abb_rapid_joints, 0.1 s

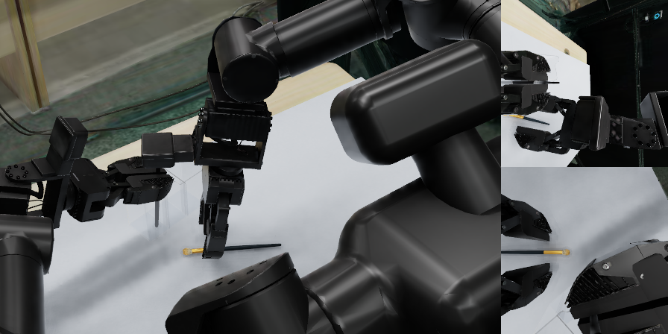R joints 75 -172 -65 -80 -113 57 -8, 446 38 28, 9 18 -98, 89 -46 0, 41. L joints -48 40 -46 -75 36 4 -67, 527 73 123, 5 -94 -33, -100 -3 -6, 5. Camera -332 479 1009, 61 -41 -68, -56 -83 0
T_ROB_R: MoveAbsJ [75.1,-171.7,-65.2,-80.3,-113.1,57.0,-8.1], vmax, fine, tool0;
T_ROB_R: g_MoveTo 41.1;
T_ROB_L: MoveAbsJ [-48.2,40.5,-46.3,-75.4,36.0,4.3,-67.5], vmax, fine, tool0;
T_ROB_L: g_MoveTo 5.5;

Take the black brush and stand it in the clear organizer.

T_ROB_R: MoveAbsJ [77.0,-171.9,-66.7,-79.3,-111.3,57.9,-8.4], vmax, fine, tool0;
T_ROB_R: g_MoveTo 39.8;
T_ROB_L: g_MoveTo 0.0;
